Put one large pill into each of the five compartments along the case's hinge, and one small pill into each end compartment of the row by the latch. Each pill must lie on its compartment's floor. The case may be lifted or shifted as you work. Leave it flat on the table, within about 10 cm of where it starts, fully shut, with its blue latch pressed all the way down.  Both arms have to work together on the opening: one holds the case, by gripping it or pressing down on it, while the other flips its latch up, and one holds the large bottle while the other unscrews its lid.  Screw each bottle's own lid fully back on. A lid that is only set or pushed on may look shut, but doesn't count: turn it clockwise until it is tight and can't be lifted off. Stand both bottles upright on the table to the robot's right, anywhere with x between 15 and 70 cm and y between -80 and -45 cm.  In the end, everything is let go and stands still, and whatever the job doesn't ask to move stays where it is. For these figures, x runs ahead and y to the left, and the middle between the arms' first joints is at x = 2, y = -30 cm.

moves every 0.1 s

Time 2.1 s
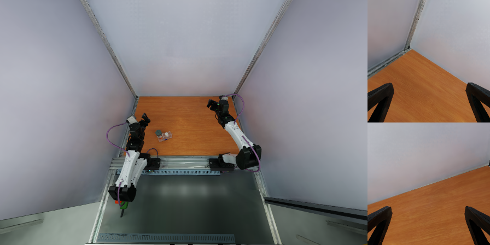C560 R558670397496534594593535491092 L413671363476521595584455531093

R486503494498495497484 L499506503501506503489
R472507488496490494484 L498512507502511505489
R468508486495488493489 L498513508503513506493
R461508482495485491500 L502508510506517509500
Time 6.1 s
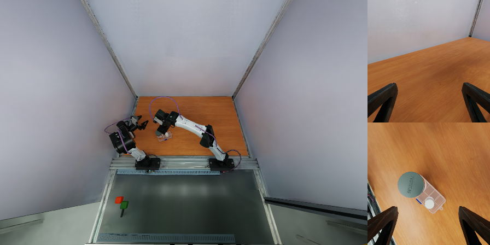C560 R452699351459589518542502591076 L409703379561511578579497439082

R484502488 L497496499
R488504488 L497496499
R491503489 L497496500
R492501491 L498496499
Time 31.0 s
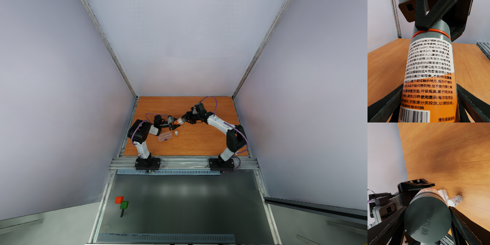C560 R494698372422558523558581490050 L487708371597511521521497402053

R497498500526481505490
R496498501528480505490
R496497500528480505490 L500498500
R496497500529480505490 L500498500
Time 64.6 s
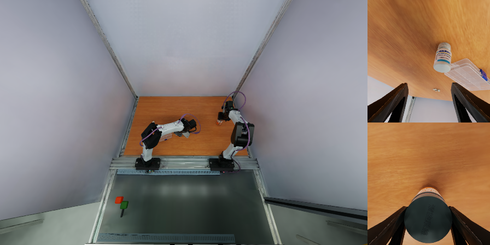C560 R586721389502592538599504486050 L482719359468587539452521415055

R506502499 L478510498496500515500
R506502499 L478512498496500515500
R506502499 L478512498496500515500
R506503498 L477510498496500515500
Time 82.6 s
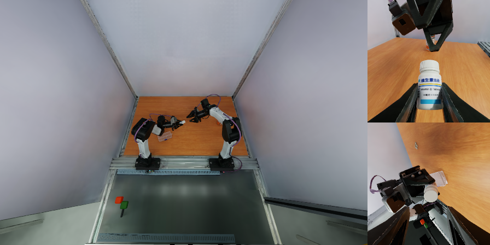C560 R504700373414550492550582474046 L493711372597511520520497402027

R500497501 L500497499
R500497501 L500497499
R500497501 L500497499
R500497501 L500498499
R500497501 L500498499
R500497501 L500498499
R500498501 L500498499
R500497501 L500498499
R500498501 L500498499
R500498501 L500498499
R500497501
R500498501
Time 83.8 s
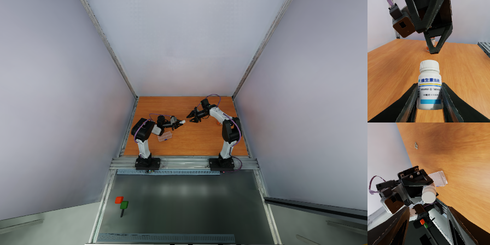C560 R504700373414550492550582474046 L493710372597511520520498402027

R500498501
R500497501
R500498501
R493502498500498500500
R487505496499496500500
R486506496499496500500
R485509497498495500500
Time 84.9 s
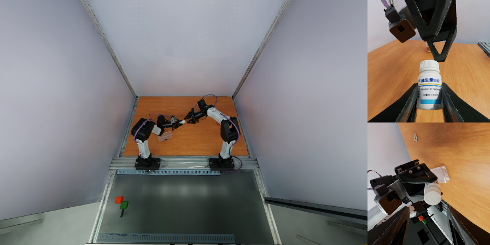C560 R499701369414550486552582477046 L493710372597511520520498402027

R491513503498498499500
R491513504
R489514504498498499500
R490514504498498499500
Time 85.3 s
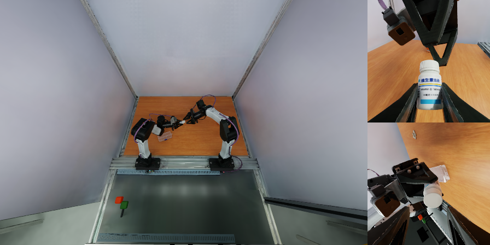C560 R497702369415550484552582477046 L493710372597511520520498402027

R492513506
R495511506
R497510506
R497509506
R497509506
R497509506
R497510505
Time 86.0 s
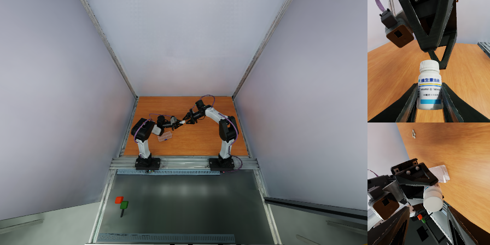C560 R496702369415550483553582477046 L493710372597511520520498402027

R497510505
R497509504
R497507504
R497506504
R497506504
R498506504
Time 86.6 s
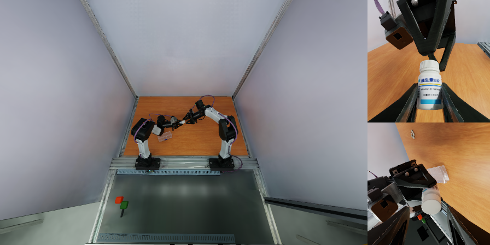C560 R496703369415550483553581477046 L493710372597511520520498402027

R498506504
R498506503
R498504502
R498504502
R498504502
R498504502
R498504502
R498504502
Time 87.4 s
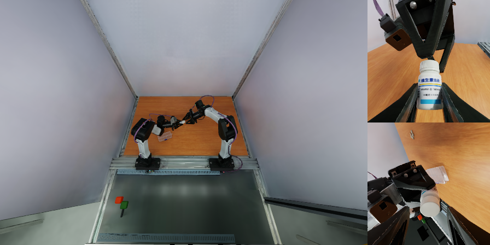C560 R496704369415550483553581476046 L493710372597511520520498402027

R498503502
R499502502
R499500502
R500499502
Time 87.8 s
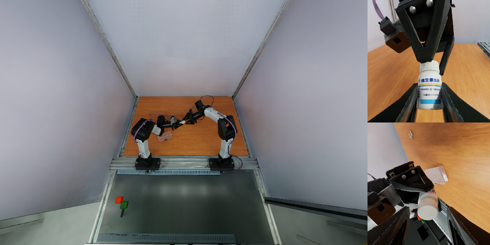C560 R495705369415550482553581476046 L493710372597511520520498402027

R500499502
R500499502
R500499502
R500499502
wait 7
R499501501
R499501500
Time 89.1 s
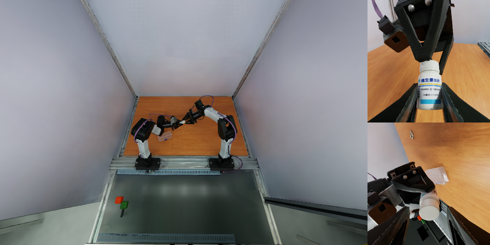C560 R495705370415550483553581476046 L493710372597511520520498402027

R499501500500499500460
R499501500500499500460
R499501499500500500471
R499500498500500500478
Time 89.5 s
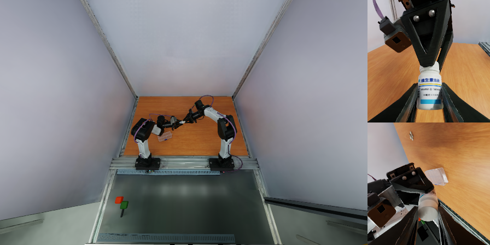C560 R495705370416551483554581476023 L492710372597511521521498402027

R499499498499500500478
R499499498500500500478
R499499498
hold
R499499498
R499499498
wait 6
R500500499517489504490
R500500499534478508490
R500499499550469511490
R500499499558464513490
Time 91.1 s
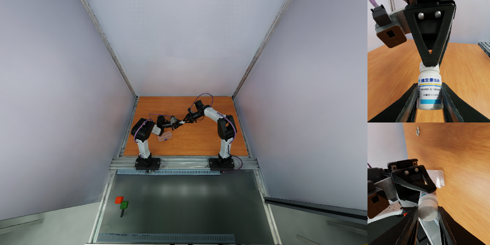C560 R495706370416551482550586507023 L492710372597511520521498402027

R500499499562461514490
R500499499565460515490
R500499499565459515490
R500499499566459515490
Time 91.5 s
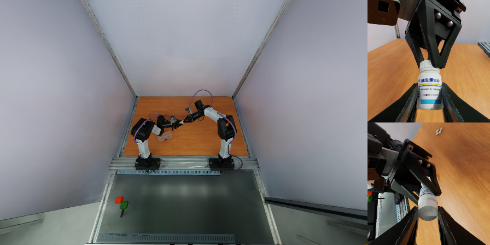C560 R496707370416551481527569567023 L492710372597511520520498402027

R500498499566459515490
R500498499566459516490
R500498499549469512490
R499497498532479508490
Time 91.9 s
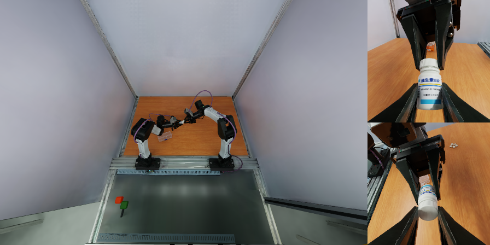C560 R497708371417553482494525597023 L492711372597511520520497402027

R499497497517488505490 L501499501
R499497497509492504490 L501499501
R502495497506495503490 L502498501
R505493498504498503490 L502498501
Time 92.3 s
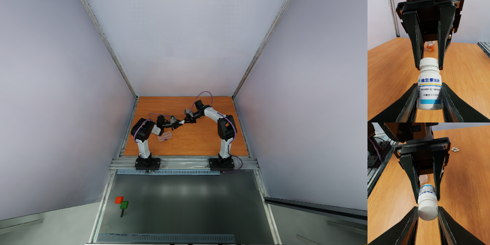C560 R497708371417553482488515598023 L492711372597511520520496402027

R510490499503500503490 L502498501
R514487500503501503490 L502498501
R520483502503503503490 L501498502
R523480503503504503490 L500498503
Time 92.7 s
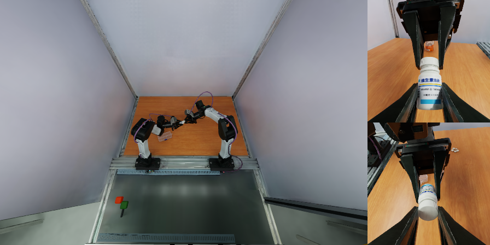C560 R498707371417553483488513598023 L493711371597511519520497402027

R525478505504505503490 L499499503
R525479505503505503490 L499499503
R519486502502503502490 L499499503
R514492500 L499499503
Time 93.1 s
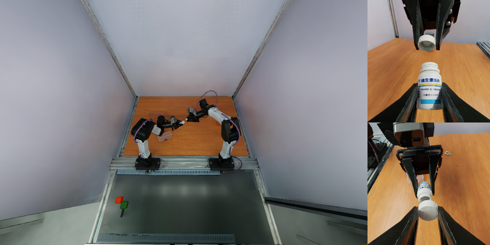C560 R502703372415552489492508599023 L493711371598511519520497402027

R510496499 L499499504
R509496498 L498499504
R509496499 L498499504
R509496499 L498499503
R509496499 L499499503
R509496499 L499499503
R509496499 L498499504
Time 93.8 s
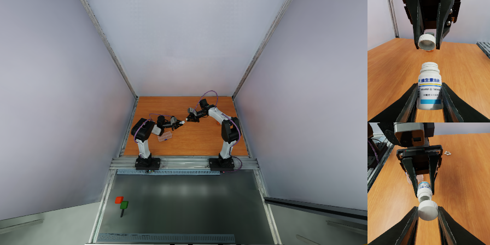C560 R503703373415552489492508599023 L493711371597511519520497402027

R509496498 L499499503
R507497497 L499499503
R503497497 L498499503
R501499496 L498499503
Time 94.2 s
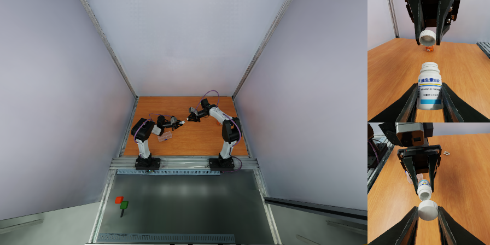C560 R505702373415551490493508599023 L493711371597511519520497402027

R501500497 L499499503
R501500497 L499499503
R501499497 L499499503
R501500498 L499499503
R501499498 L499499503
R500499498 L499499503
R500499498 L499499503
R501500498 L499499502
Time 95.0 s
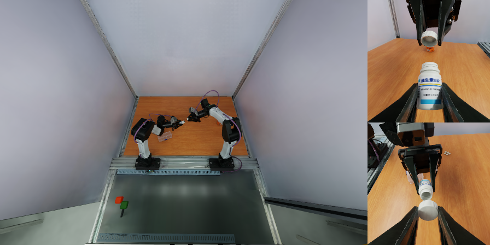C560 R505702372415551490493508599023 L493710372597511520520497402027

R501499498
R501499498
R500499498
R500499498
L485497500499497501490
L471495498499494501490
L457493496498491502490
L464496494497493502490
L464502494495490503490
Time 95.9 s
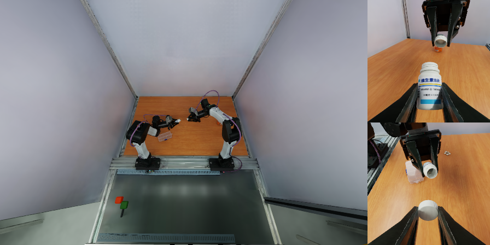C560 R505702372415551489493508599023 L483706373595511530530499405027

L464510494493487504490
L466514494492487504490
L461512498492483505490
L459512500493481505490
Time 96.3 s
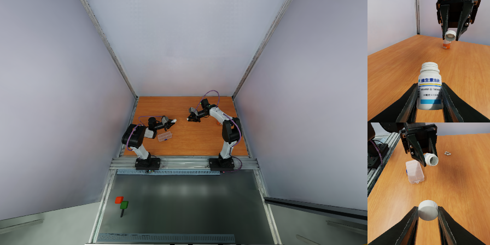C560 R505701372415551489493509599023 L473707373590514542543495410027

L464514498493484505490
L461515499492482505490
L459516500491480505490
L464516497491483504490
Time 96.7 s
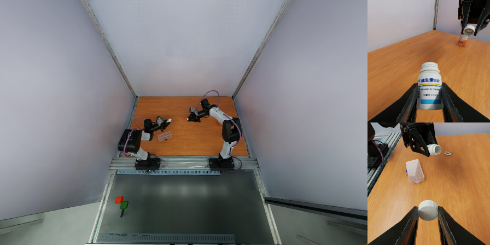C560 R505701372415551489493509599023 L461707374580519557559494419027

L461516498491481505490
L459518498490481505490
L464519497490483504490
L460519497490482505490
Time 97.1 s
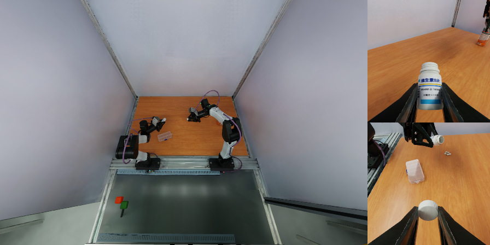C560 R505701372415551489493509599023 L450708375568524570573493432027

L459521496490481505490
L464521494490483504490
L461520494490482504490
L459521495489480504490
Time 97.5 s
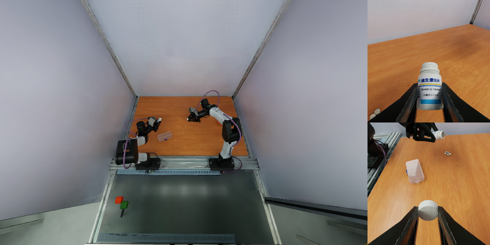C560 R505701372415551489493509599023 L439709376553529579584493446027

L465520494490483504490
L462520494490482504490
L459522493489481504490
L464521493490483503490
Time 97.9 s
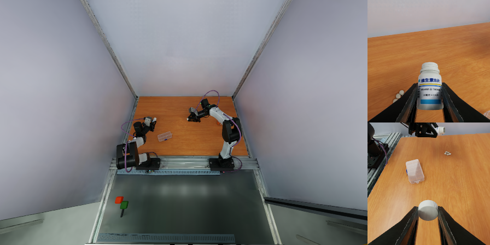C560 R505701372415551489493509599023 L428711377537535586593493463027

L461519494491481504490
L460518495491480504490
L464516495492483503490
L460516495491481503490
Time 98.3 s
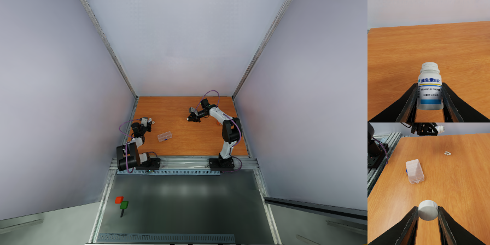C560 R505701372415551489493509599023 L417714377520541589598495480027

L458516496491479503490
L465512497493482502490
L464517497492481502490
L462525496490479501490
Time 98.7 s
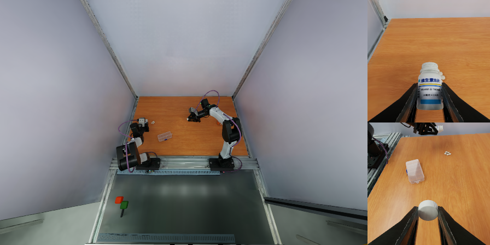C560 R505701372415551489493509599023 L408718376504547588600498497027

L469523496491482500490
L473528494491482500490
L477530493492482500490
L480532492492483499490
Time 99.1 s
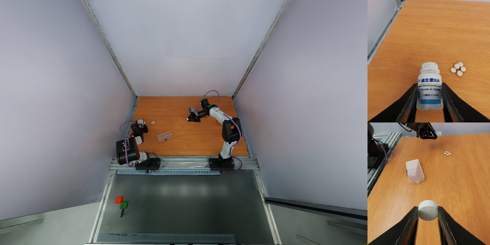C560 R505701372415551489493509599023 L401727374490557582599498514027

L482537490490483498490
L484539488488483498490
L489530490491487498490
L493519493489491497490
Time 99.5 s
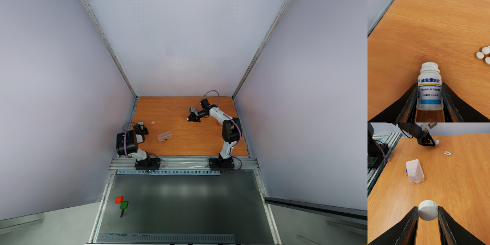C560 R505701372415551489493509599023 L397738371480567572596499527027

L495505499488495497490
L497502501485497496490
L499503498482498494490
L502507490479498493490
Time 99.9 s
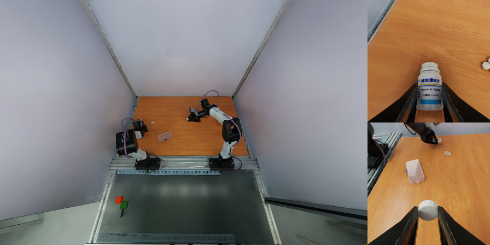C560 R505701372415551489493509599023 L395736375480573565596500530027

L504510486478498493490
L504509485478499493490
L504509484478499493490
L505510484477499492490
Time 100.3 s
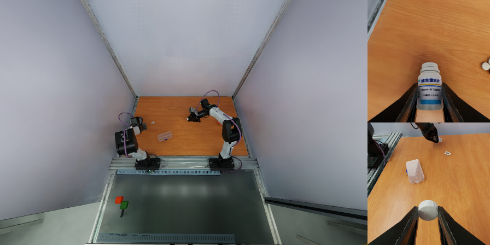C560 R505701372415551489493509599023 L395734376483583554595500530027

L505512483476499492490
L506512482476499492490
L506511481476499492490
L506509480475499492490
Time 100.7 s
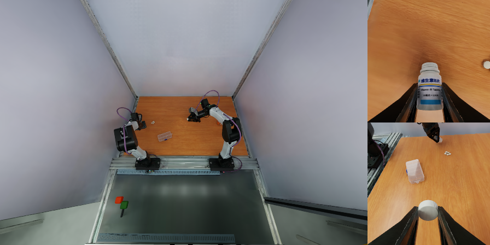C560 R505701372415551489493509599023 L395734376488591540595500530027

L506508479475499492490
L507508477474499492490
L508507475473499491490
L508507473472499491490
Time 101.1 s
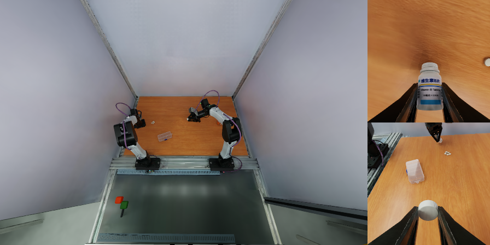C560 R505701372415551489493509599023 L394734376492596526595500531027

L508505473471499491490
L509504471470500491490
L509503470470500490490
L510502469469500490490
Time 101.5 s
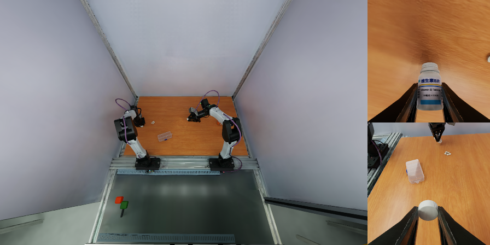C560 R505701372415551489493509599023 L395733376499600504595500531027

L510500467468500490490
L510500469474500492490
L510500470480500494490
L509499470485500496490
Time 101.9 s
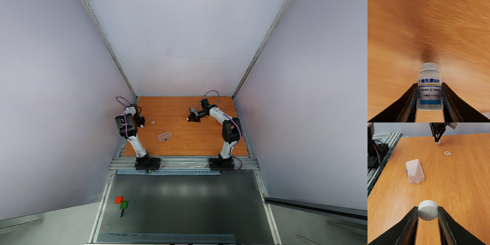C560 R505701372415551489493509599023 L395733374504599490595500531027

L508499476488500497490
L507492478498500500490
L507484477507500502490
L507478477514500505490
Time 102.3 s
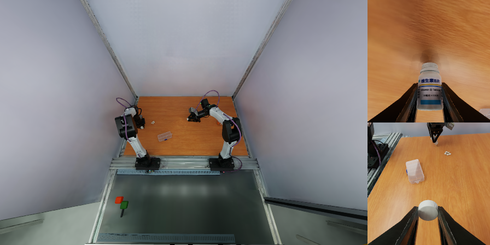C560 R505701372415551489493509599023 L397732369504599490595500531027

L505472484520500507490
L502476494524500508490
L501484496523500508490
L501490496522500507490
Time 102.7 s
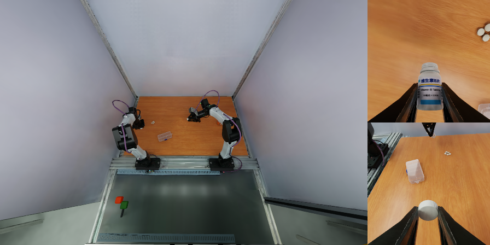C560 R505701372415551489493509599023 L398724366496599515595500531027

L500490498523500508490
L499489501524500508490
L499489502525500508490
L499493504518500506490
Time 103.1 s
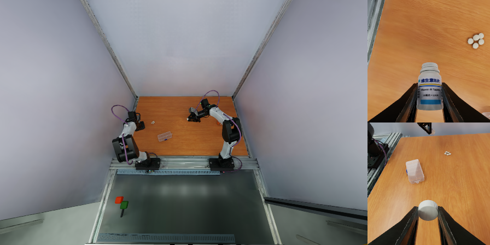C560 R505701372415551489493509599023 L398720366488592538595500530027

L499497504511500503490
L499500504504500501490
L500505499
L502507496
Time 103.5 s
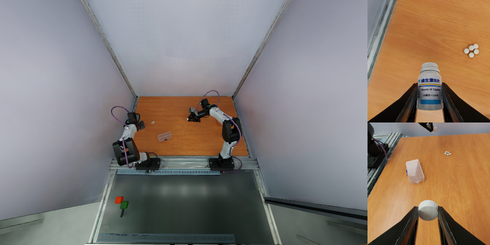C560 R505701372415551489493509599023 L397718368486588545595500530027

L502508495
L502508494
L502508494
L502508494
L503508494
L503508494
L503508494
L502508494
L502508494
L502508494
L502508494
L502508494
L502507495
L502506496
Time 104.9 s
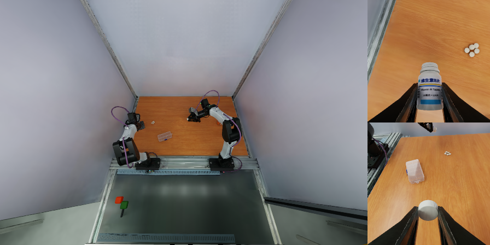C560 R505701372415551489493509599023 L397719368486588545595500530027

L502506496
L501505496
L501504497
L501504497
L501504497
L501504497
L501514498494500498490
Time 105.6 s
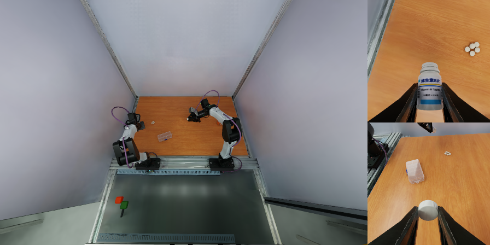C560 R505701372415551489493509599023 L397720367486589544595500530027

L501523499489500496490
L501522499489500497490
L500518501489500497490
L499509503491500497490
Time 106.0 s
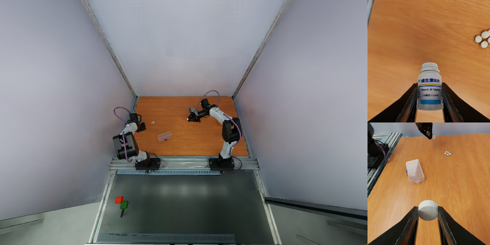C560 R505701372415551489493509599023 L398728366489593534595500530027

L498509504491499497490
L499509501492499497490
L500509498489500497490
L500506498488500496490
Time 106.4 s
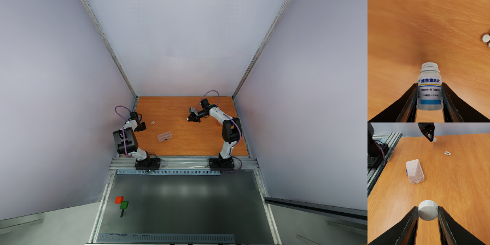C560 R505701372415551489493509599023 L397731368492596527595500531027

L500504499488500496490
L501503496486500495490
L503503493483500494490
L503503493480500494490
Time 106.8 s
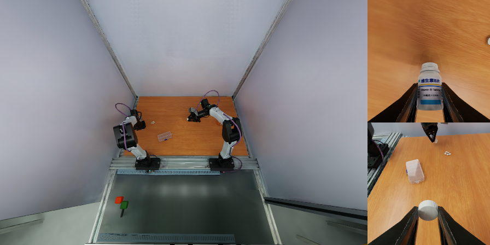C560 R505701372415551489493509599023 L397732370495599516595500531027

L503503491479500493490
L504502487478500493490
L505501485477500493490
L506499484477500493490
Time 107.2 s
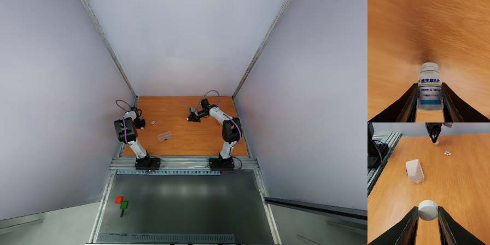C560 R505701372415551489493509599023 L396734371500600500595500531027

L506498482477500493490
L506497481477500493490
L506495480477500493490
L506495480477500493490
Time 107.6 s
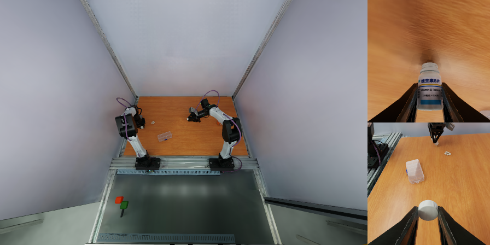C560 R505701372415551489493509599023 L396734371505599485595500531027

L506494479477500493490
L506493479477500493490
L506492479477500493490
L506491479478500493490
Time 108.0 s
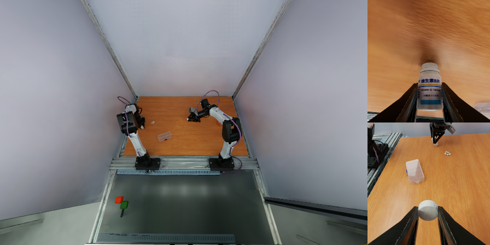C560 R505701372415551489493509599023 L396735371510595471595500531027

L506491479478500493490
L507490479478500493490
L507490479477500493490
L507490479481500494490
